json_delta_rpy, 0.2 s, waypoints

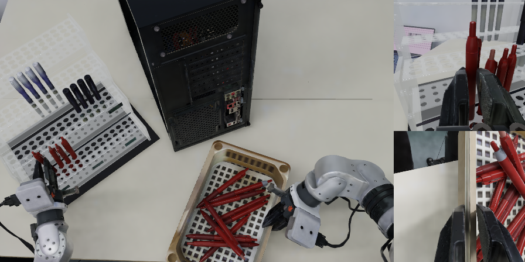R 213 -76 76, -33 56 -76, 29 83 49, 9. L 312 384 130, 94 33 3, 33 -94 0, 9. Camera 20 3 868, 45 8 -89, 5 -100 -7

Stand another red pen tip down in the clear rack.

{"right": {"position": {"x": 0.0, "y": -0.1, "z": 0.0}, "rotation": {"roll": 0.1, "pitch": 0.0, "yaw": 0.0}, "grip": 0.00}, "left": {"position": {"x": 4.2, "y": 0.0, "z": -4.5}, "rotation": {"roll": 0.5, "pitch": 1.4, "yaw": 0.2}, "grip": 0.00}}
